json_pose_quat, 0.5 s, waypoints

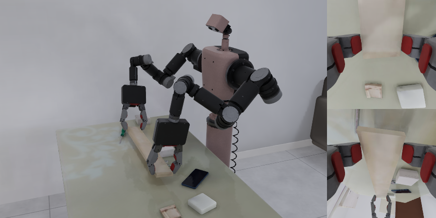R 504 -123 77, 14 48 -87, -99 2 -15, 71. L 505 375 71, 16 -11 -98, -99 4 -16, 72. Camera 952 1615 857, -32 -88 -34, -94 34 0
{"right": {"position": [0.504, -0.123, 0.077], "rotation": [0.228, -0.688, 0.678, 0.120], "gripper": 0.071}, "left": {"position": [0.505, 0.375, 0.071], "rotation": [0.019, -0.688, 0.719, -0.094], "gripper": 0.072}}

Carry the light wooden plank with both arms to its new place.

{"right": {"position": [0.524, -0.079, 0.062], "rotation": [0.232, -0.684, 0.682, 0.117], "gripper": 0.058}, "left": {"position": [0.531, 0.419, 0.054], "rotation": [0.022, -0.684, 0.722, -0.097], "gripper": 0.058}}
